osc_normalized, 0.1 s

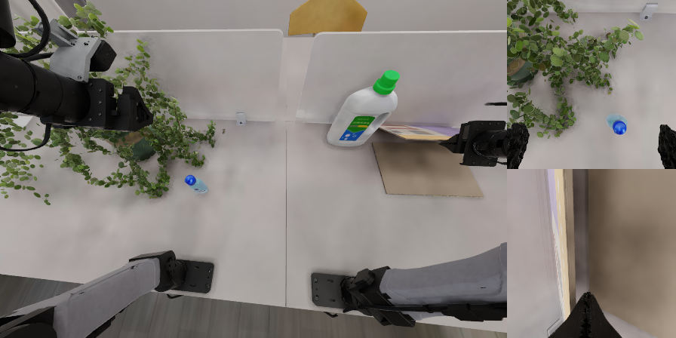R 380 -485 115, 56 0 -83, -83 -1 -56, 1. L 276 271 303, 48 -2 -88, -2 -100 1, 94. Camera 65 -3 549, 43 8 -90, 8 -100 -5

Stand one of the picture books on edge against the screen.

[0.011, 0.005, -0.035, 0.033, -0.007, -0.021, 0.96, 0.000, 0.000, 0.000, 0.000, 0.000, 0.000, -1.00]
